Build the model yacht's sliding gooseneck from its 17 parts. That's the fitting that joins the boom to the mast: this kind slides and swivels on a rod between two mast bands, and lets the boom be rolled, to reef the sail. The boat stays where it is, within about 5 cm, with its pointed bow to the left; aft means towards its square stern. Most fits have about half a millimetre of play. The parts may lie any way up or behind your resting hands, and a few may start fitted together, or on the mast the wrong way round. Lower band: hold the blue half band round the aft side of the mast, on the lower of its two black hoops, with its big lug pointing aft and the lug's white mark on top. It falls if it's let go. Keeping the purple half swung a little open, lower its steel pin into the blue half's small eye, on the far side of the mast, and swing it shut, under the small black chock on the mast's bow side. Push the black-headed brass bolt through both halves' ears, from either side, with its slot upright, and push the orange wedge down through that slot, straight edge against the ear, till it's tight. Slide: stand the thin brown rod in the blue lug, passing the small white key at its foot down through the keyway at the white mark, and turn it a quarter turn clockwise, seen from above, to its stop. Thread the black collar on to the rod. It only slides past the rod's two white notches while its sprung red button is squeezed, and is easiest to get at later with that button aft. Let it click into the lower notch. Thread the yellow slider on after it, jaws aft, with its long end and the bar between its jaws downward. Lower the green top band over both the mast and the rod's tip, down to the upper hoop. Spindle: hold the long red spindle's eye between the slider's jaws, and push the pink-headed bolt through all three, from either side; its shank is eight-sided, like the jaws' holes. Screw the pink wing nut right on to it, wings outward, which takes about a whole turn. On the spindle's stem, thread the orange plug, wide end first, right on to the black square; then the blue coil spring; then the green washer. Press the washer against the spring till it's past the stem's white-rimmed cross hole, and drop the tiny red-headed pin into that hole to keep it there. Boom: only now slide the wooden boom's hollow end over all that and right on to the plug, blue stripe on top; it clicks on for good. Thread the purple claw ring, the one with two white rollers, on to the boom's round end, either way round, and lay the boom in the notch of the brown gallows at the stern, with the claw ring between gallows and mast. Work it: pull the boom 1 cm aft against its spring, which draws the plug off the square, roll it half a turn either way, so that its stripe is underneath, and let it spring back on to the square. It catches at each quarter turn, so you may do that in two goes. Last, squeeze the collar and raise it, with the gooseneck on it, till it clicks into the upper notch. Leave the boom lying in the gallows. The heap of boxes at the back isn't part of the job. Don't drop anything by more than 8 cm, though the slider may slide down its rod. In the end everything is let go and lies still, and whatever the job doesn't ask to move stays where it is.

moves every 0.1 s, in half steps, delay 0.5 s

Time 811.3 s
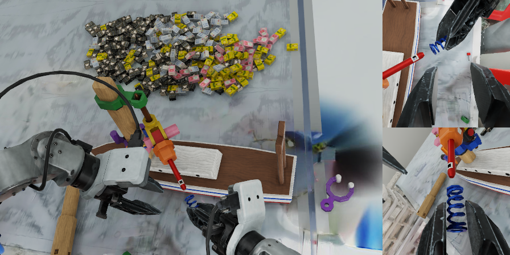C554 R469645314429522567560568542017e522607252 L461634310562578492486501401029e393601297

R503492508
R503492508
R503494508
R503494508
R503492508
R505494507
R505494507
R505494507
R505494507
R505494507
R503494508
R503496506
R500496504
R500498502
hold
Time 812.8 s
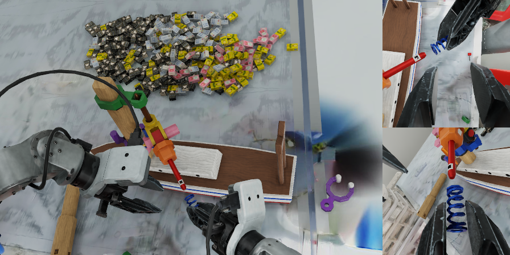C554 R469645314429521567560568542017e522607252 L461633311563578492487501401029e393601297

R496496504
R493494507
R491494509
R489494505
R490494503
R492496501
R494496501
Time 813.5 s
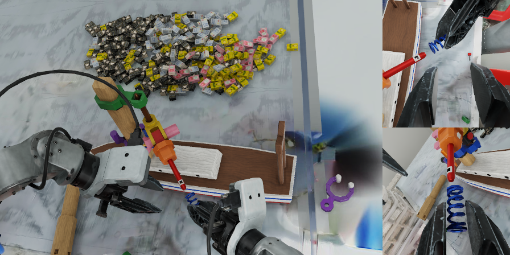C554 R470645315429521568560568542017e522607252 L461633311563578492487501401029e393601297

R494496501
R496496500
R496498498
R496496498
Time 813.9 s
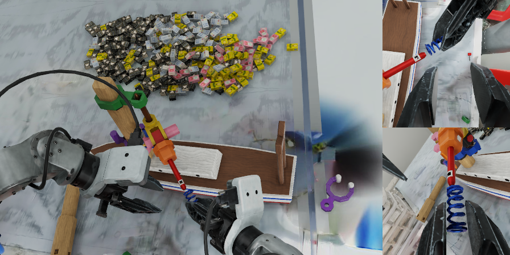C554 R469644316430521568560568541017e522607252 L461633311563578492487501401029e393601297

R496496500
R496496500
R496498498
R496498498
R496498500
R496498500
R496498500
R496498500
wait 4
R498498500
R496496502498502500490
R495496507
R495494509
R495496511
R497498508
R497498510
R497498510
